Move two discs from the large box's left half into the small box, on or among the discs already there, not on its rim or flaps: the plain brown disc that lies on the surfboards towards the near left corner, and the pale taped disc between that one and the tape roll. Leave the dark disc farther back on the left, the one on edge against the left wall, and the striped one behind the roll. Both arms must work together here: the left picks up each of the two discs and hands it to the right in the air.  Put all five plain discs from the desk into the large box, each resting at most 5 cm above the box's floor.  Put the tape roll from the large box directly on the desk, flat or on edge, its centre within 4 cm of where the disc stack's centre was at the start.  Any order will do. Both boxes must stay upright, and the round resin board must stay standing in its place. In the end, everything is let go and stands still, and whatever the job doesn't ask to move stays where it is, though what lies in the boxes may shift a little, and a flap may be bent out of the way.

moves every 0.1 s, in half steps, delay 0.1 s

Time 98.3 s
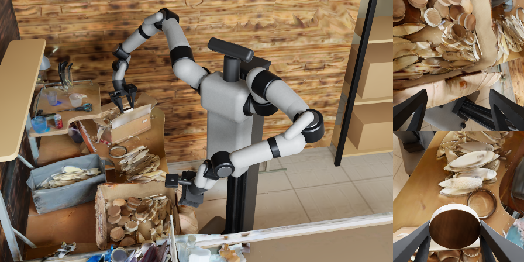C535 R423769683524592469423498436049e470668687 L487767540449575542506455589067e585691535

R466504629533504525500 L546508462457510489500
R473522605526502520500 L544506462457510489500
R479538582521500516500 L542504463458508490500
R483560552513498510500 L536504468465506492500
R487570531509498508500 L532504473472506494500
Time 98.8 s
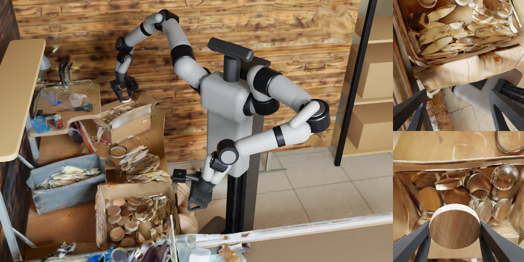C535 R417774711506600492422500438049e469670688 L496768532457589517513487598067e589685539

R492574512505498503500 L523502481481504495500
R501574502 L517502489486500496500
R500558500 L509502492493500498500
R500544500 L507504496
R498526501 L507504499
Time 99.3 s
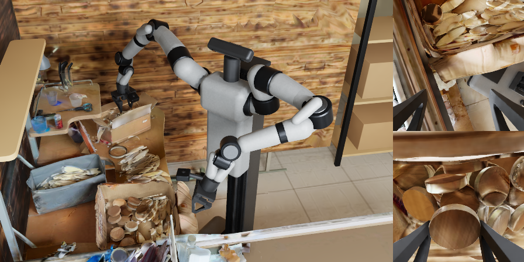C535 R415789713503600495422499437049e460678686 L499768528459591507515500599067e591684541

R503516503 L506504501
R503508503502500499514 L506506501
R500504503502500499512 L506506501
R500502503500500500509 L504502502
hold
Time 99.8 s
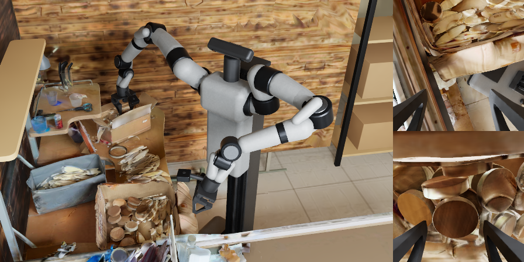C535 R415792713504600495423500437059e458681685 L500768528460591507515499599067e591684541

hold
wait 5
R500490500
R500482500
R497458500
R497436497
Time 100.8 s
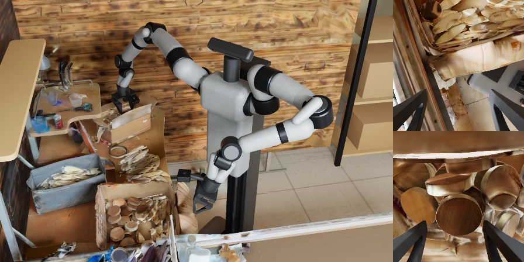C535 R416792714504600496422501437059e458681685 L500768528460591507515499599067e592684541

R492418496
R498412501
R498416501
R498422501
R499446498
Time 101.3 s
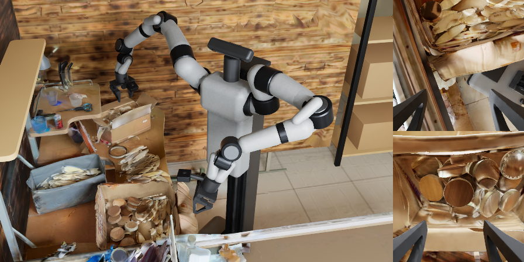C535 R415773714504600496422501437059e469671688 L500768529460591507515499599067e592684541

R499464498
R502482496
R498490494
R498494494
R498494494
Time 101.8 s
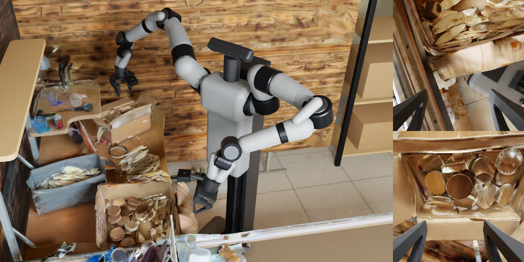C535 R416768715504600496422501437059e472668689 L500768529460591507515499599067e592684541

R496494493
R498494494
R497496497
hold
hold
hold
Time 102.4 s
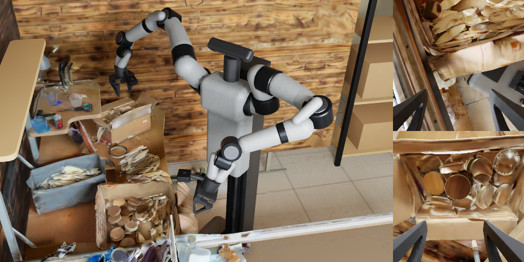C535 R415767714504600496422500437059e472668689 L500768529460591507515499599067e592684541

hold
hold
hold
hold
hold
